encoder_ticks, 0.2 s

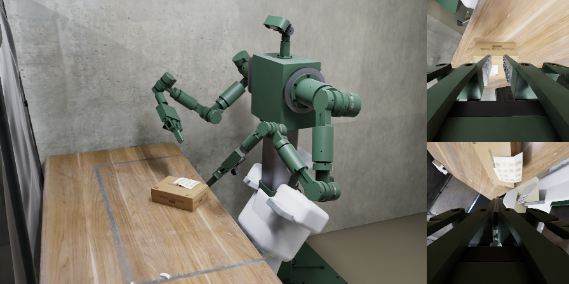R joints 144 -97 88 72 64 -106 -89, 456 -103 237, -9 88 -47, -82 -34 -47, 0. L joints -101 -68 158 -139 -1 86 152, 394 151 129, 44 -46 -77, 73 68 1, 22. Camera 937 1681 897, -32 -88 -34, -94 34 0
3692,939,3044,2862,2775,838,1033,0,898,1280,3841,465,2034,3022,3781,22

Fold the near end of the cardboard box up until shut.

done
